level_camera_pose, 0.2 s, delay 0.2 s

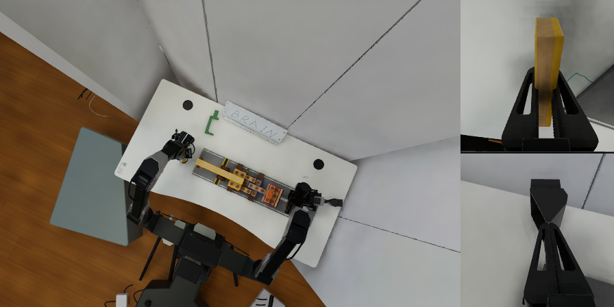R 492 1360 -104, 96 25 -11, -12 0 -99, 3. L -247 1389 136, 0 100 -1, 100 0 7, 16. Camera 1430, 0 99 11, 100 0 0
R623840224596525489488500401003 L438847284500600499600500507016

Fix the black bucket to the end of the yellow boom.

R621832227595529494497490401000 L436842276507600504600493496000
